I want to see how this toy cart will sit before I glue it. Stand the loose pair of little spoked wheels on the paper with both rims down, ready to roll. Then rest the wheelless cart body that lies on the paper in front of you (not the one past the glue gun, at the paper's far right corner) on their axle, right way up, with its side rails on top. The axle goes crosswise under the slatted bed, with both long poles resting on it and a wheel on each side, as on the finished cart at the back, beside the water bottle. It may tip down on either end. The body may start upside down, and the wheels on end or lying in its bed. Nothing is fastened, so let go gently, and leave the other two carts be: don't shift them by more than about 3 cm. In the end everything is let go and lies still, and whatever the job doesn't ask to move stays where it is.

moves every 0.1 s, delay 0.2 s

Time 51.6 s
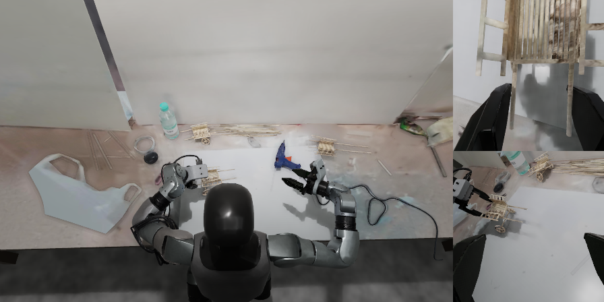C563 R557723341420532552560553560081e585707275 L474754346534591523517518403046e438720302

R506502499501501497500 L494503499496496502490
R506502499501501497500 L497505498495497501490
R506503499501502497500 L495503500495496501490
R507502499501502497500 L494503500495496501490
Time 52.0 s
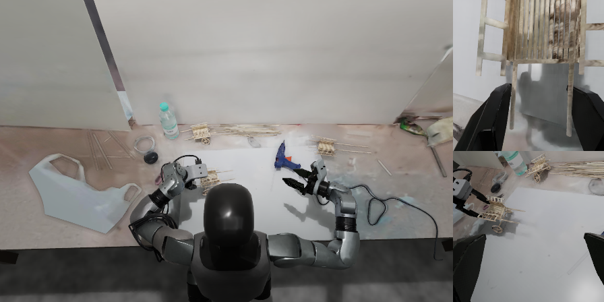C563 R558722341421532553561551560081e586707274 L473755345531593519520513403046e437718303

R506502499501502496500 L495503499495496501490
R506502499500502496500 L496503499496497502490e499491505
R506502499500502496500 L496502499496497502490e498490505
R507502499501502497500 L495503499495496502490
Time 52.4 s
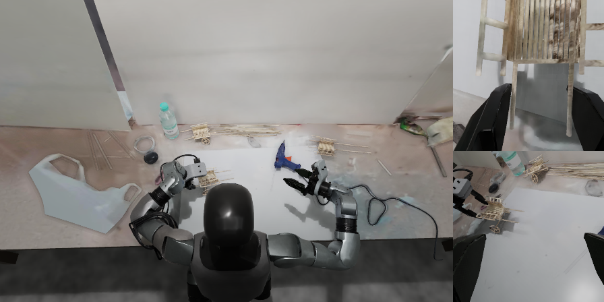C563 R559722341422532554563549560081e585707274 L472756345529594514523508403046e437717304

R506503499500501497500e499503498 L496504499496497501490
R505502499 L496502501498497500490
R504503498 L498500502
R503503498 L499499502
